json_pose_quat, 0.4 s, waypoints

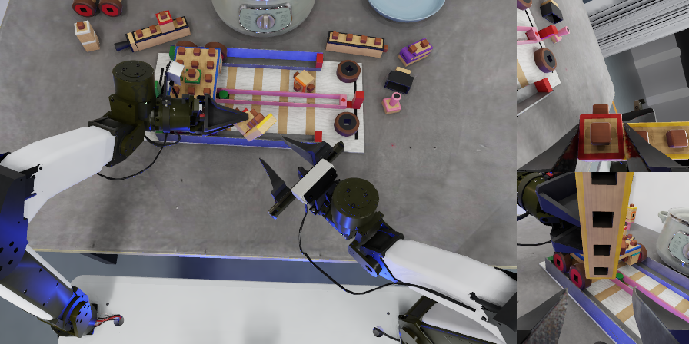R 279 -42 149, 70 70 -17, 72 -69 11, 49. L 336 20 160, 7 -98 -18, -32 -20 93, 31. Camera -2 -28 795, 35 2 -94, 3 -100 -1
{"right": {"position": [0.279, -0.042, 0.149], "rotation": [0.215, -0.688, -0.330, -0.609], "gripper": 0.049}, "left": {"position": [0.336, 0.020, 0.160], "rotation": [0.626, 0.762, -0.104, 0.133], "gripper": 0.031}}

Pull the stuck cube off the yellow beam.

{"right": {"position": [0.312, -0.011, 0.149], "rotation": [0.219, -0.679, -0.328, -0.619], "gripper": 0.050}, "left": {"gripper": 0.000}}
